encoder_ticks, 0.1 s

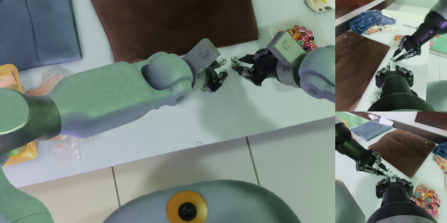R joints -15 27 -51 101 66 -32 1, 498 -200 20, 44 37 -82, 64 -77 0, 25. L joints -15 -75 86 -85 -90 25 -9, 492 -158 23, 24 -52 -82, -91 -42 -1, 24. Camera 96 66 1229, 26 -6 -96, -22 -97 0
1874,2351,1465,3197,2799,1684,2062,25,1872,1194,3024,1083,1023,2336,1944,24

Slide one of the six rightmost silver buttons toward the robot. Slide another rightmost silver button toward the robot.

1876,2357,1455,3187,2796,1693,2062,23,1876,1188,3029,1093,1024,2331,1948,23
